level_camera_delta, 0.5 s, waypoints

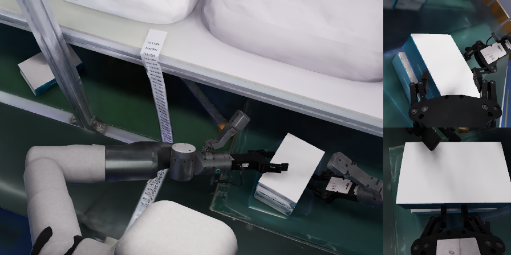R 322 1185 405, -65 64 41, 52 -2 86, 23. L 219 1153 454, 95 28 14, 30 -65 -70, 70. Camera 1279, 0 90 43, 100 0 0

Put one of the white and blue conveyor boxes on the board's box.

R496504502501499501501 L503505494499500499500
